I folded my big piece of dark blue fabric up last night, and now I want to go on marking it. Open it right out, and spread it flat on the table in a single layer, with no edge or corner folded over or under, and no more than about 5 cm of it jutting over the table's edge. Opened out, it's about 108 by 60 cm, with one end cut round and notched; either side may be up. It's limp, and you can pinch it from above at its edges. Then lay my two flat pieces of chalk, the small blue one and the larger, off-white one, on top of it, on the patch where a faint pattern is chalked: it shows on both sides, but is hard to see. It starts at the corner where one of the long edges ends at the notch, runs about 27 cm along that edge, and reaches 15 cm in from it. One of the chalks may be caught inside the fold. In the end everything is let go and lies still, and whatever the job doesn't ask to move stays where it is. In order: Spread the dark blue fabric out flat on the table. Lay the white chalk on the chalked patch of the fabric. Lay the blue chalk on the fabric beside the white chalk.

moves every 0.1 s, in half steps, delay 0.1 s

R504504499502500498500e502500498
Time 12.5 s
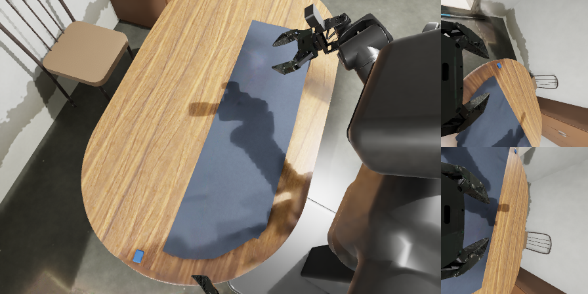C567 R541698416419558509512501599095e624657330 L469703241447559561575499566095e583633182

R517514494506498489500e509498491
R534528489511496479500e518494484
R547534483516494470500e528492476
R562538479522494463500e535488467
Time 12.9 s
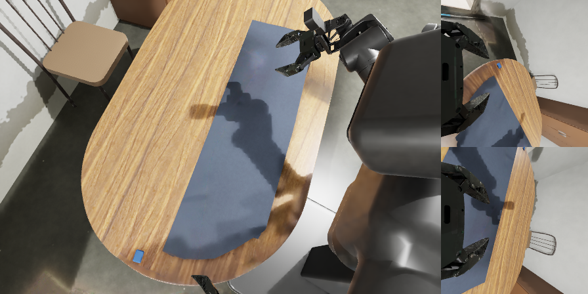C567 R548703416428568513509491599095e627655327 L469703241447559561575499566095e583633182

R570534476526492459500e540484461
R580528475529490456500e545478458
R582516476531488454500e547474456
R580502479531486456500e547472456
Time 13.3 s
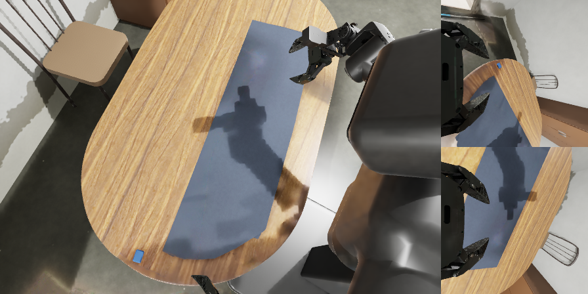C567 R561707414448582525499471596095e634652321 L469703241447559561575499566095e583633182

R576490479530486458500e545468456
R569480482530486460500e543468458
R559472482528486464500e538466461
R549468485524488471500e533468466
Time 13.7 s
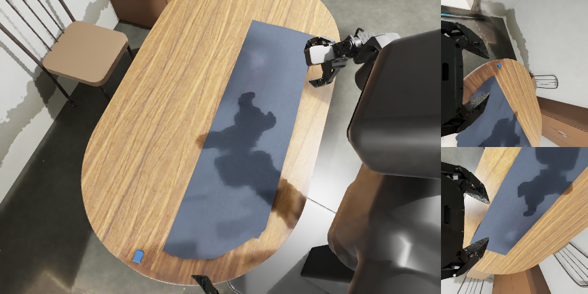C567 R577704412471587541479453585095e642647313 L469703241447559561575499566095e583633182

R536470487522490477500e529472470
R526476488515492482500e519478479
R512486490507494491500e512486488
R505494495e505494495
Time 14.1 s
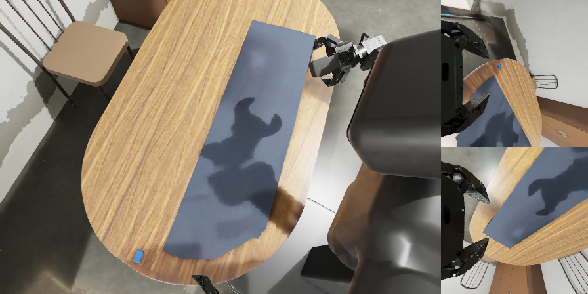C567 R583698410481584551466445576095e647642308 L469703241447559561575499566095e583633182

R503500496
hold
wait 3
R496508489497494495494
R493514479493488493494
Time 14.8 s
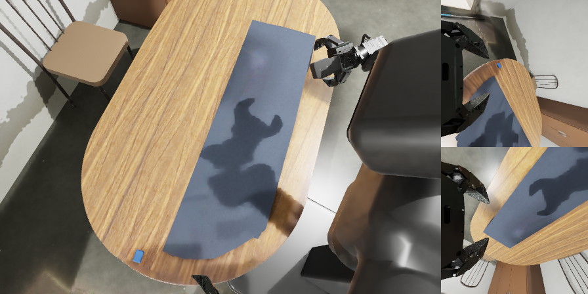C567 R584698409481584551464446576095e648641309 L469703241447559561575499566095e583633182

R485532453486474486483e545466549
R481548435481464481485e558454571
R479556422477456476476
R480556418475454474482
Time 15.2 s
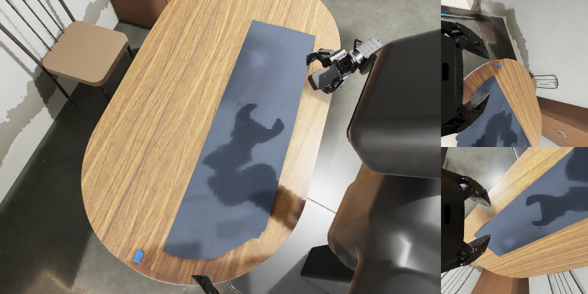C567 R580705399481590538445458572079e655636317 L469703241447559561575499566095e583633182

R477556420475454476475
R475554424477454476482
R474554426477454476475
R471552425477456478482
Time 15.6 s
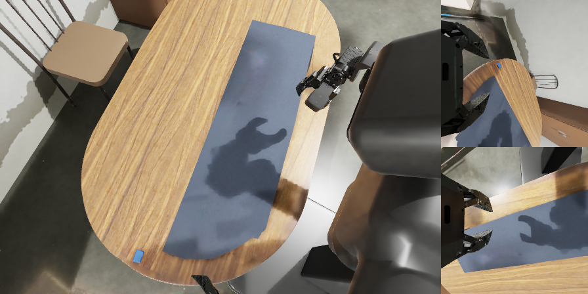C567 R576716382489598516419482555052e656634330 L469703241447559561575499566095e583633182

R473554433481460481479
R474558442482464483486
R480562459491480491491
R482564473498494498500
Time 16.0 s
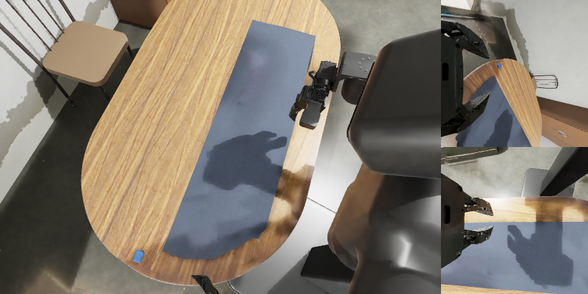C567 R572729369500600501405500533029e650638340 L469703241447559561575499566095e583633182

R491550478
R494532485
R497514495
R498506498
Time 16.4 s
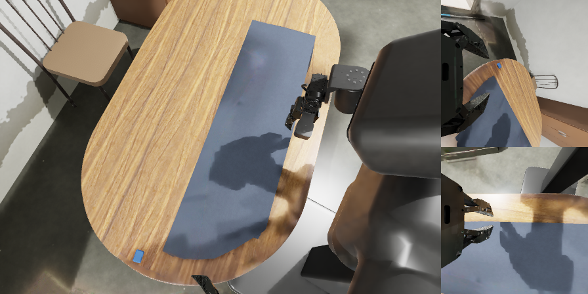C567 R571736365501600501405500533029e647641340 L469703241447559561575499566095e583633182

hold
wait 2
R498506500
R498510500
R500510500
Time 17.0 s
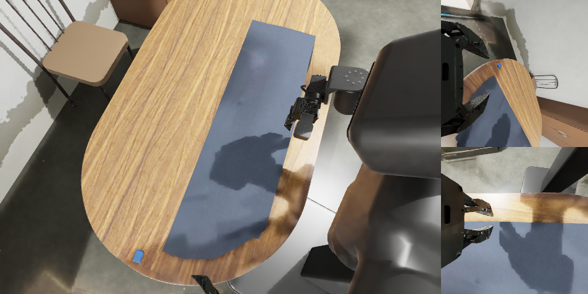C567 R571737366500600501405500533029e647641340 L469703241447559561575499566095e583633182

R500512498
R500514498
R498512498
R498510500
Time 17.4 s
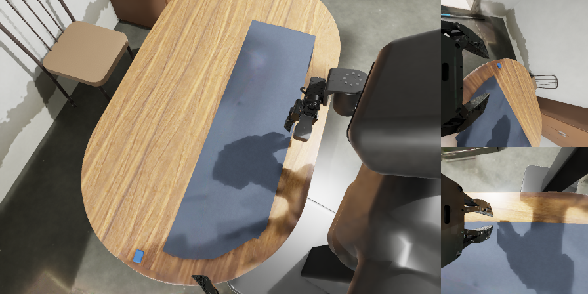C567 R571740365501600501406500533029e646642340 L469703241447559561575499566095e583633182

R498512500
R500512498
R500512498
R500512498
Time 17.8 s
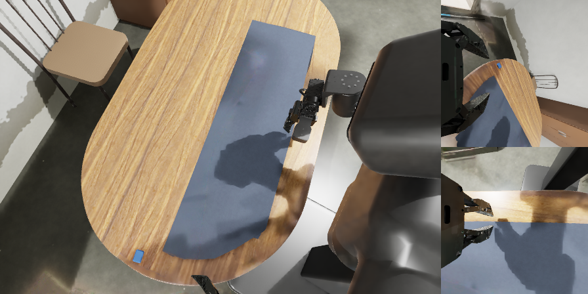C567 R571742365500600501406500533029e645643340 L469703241447559561575499566095e583633182

R498510500
R498510498
R498510500
R500506498500500500471
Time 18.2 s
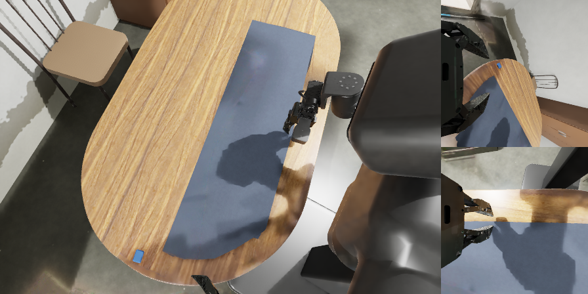C567 R571744365501600501406500533029e645643339 L469703241447559561575499566095e583633182

R500502500500500500471
R500500498500500500480
R500500498500500500491
R500500498500500500491
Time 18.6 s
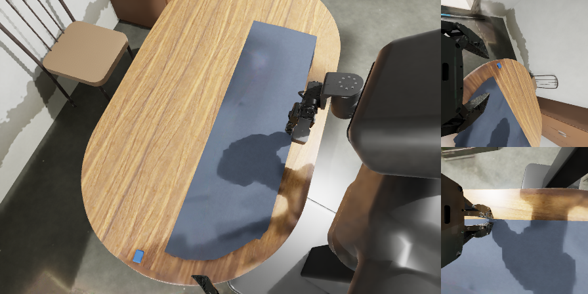C567 R571744365500600501406500533009e645643339 L469703241447559561575499566095e583633182

R500500498500500500491
hold
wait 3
R507492497
R513484496
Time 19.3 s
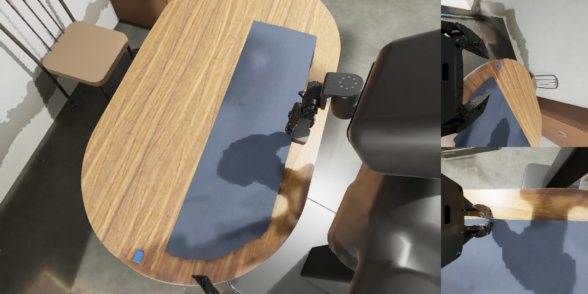C567 R571744365500600501406500533009e646642339 L469703241447559561575499566095e583633182

R537478493
R560476493
R580482493503504496491
R586488492505504495491
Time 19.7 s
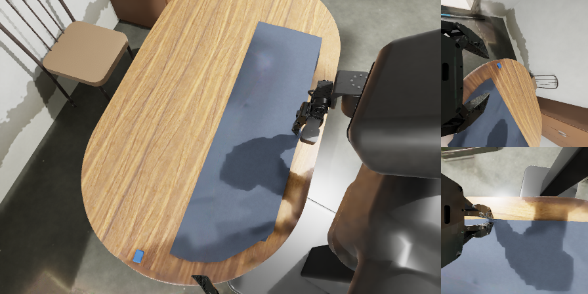C567 R577740363499600501406499533009e652638337 L469703241447559561575499566095e583633182

R588490493505504495491
R586490490505504497491
R578492493505504497491
R572492492503504496491
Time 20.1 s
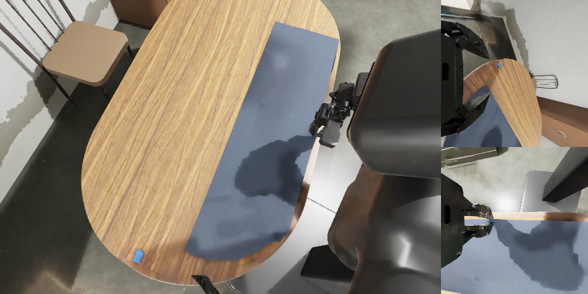C567 R592738361500600504407499536009e661628333 L469703241447559561575499566095e583633182

R551494495
R537496497
R516498500
R508498503
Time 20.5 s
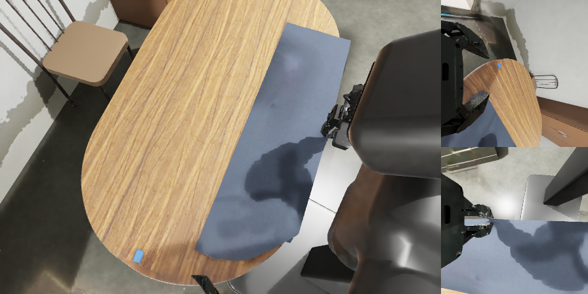C567 R601737360501600505407499537009e665622330 L469703241447559561575499566095e583633182

R501498504
R501500504
R501500504
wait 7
R498482502
R496464501502500500491
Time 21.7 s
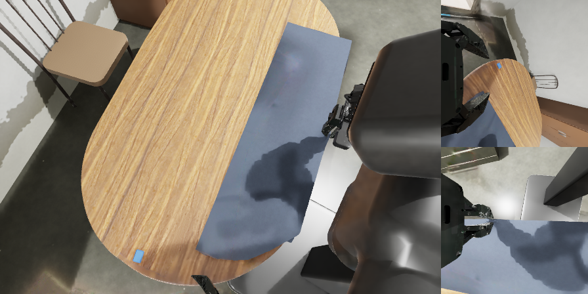C567 R601736360502600505407500537009e665621330 L469703241447559561575499566095e583633182

R485426506506500501491
R477398507508500501491
R468394510508500503491
R468404510505500505491
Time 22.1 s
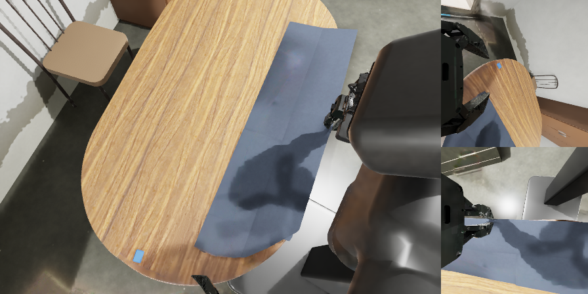C567 R598721362502600509407498537009e668616329 L469703241447559561575499566095e583633182

R475434508
R483460506
R492482503
R496492501
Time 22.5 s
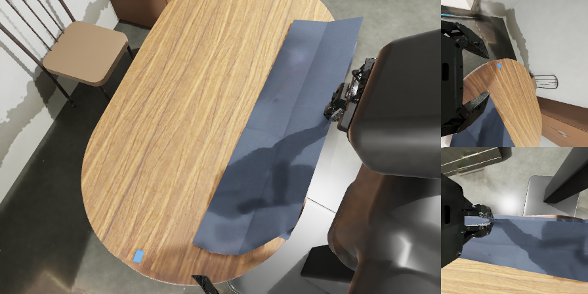C567 R593709363500599510407496537009e669613329 L469703241447559561575499566095e583633182

hold
hold
hold
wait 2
R490484501502500500491
